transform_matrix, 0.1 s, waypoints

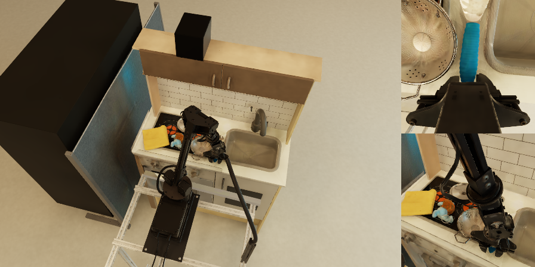R 215 -87 27, 16 2 -99, 12 -99 0, 22. Camera -421 -196 1156, 55 15 -82, 26 -97 0
matrix: 0.981 0.116 0.156 0.215 0.114 -0.993 0.023 -0.087 0.158 -0.005 -0.987 0.027; gripper: 0.022

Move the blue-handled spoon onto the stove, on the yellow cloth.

matrix: 0.986 -0.005 0.168 0.216 -0.004 -1.000 -0.002 -0.093 0.168 0.001 -0.986 0.049; gripper: 0.000
